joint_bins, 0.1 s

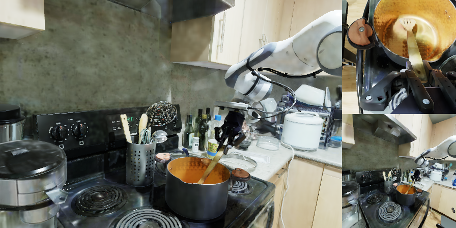R joints -13 19 -26 -99 35 93 46, 522 -222 173, 4 58 -82, 100 -9 -1, 25. Camera 204 517 440, 61 -77 -17, -77 -63 6

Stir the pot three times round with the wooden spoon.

128 129 128 127 129 129 127 0
